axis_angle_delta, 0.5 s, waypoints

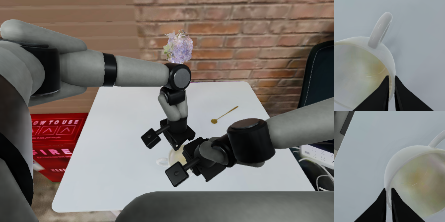R 280 -16 70, 8 16 -98, 83 54 16, 6. L 357 36 69, -14 0 -99, 84 52 -12, 7. Base. Camera 63 63 545, 69 1 -72, 0 -100 -1

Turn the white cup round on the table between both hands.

right position: -0.9 0.6 -0.1; rotation: -0.01 0.07 -1.00 8.7; gripper: 0.0
left position: 0.2 -0.6 0.0; rotation: -0.05 0.08 -1.00 7.3; gripper: 0.0
base: 0.0 0.0 0.0
